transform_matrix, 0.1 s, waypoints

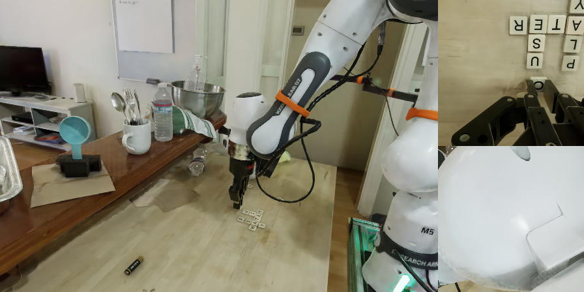R 431 -61 29, 2 0 -100, 0 100 0, 17. Camera 223 634 518, 35 -86 -38, -92 -39 5
matrix: -1.000 -0.005 0.017 0.431 -0.005 1.000 -0.002 -0.061 -0.017 -0.002 -1.000 0.029; gripper: 0.017

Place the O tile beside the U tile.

matrix: -1.000 -0.018 0.000 0.432 -0.018 1.000 -0.004 -0.064 0.000 -0.004 -1.000 0.024; gripper: 0.000
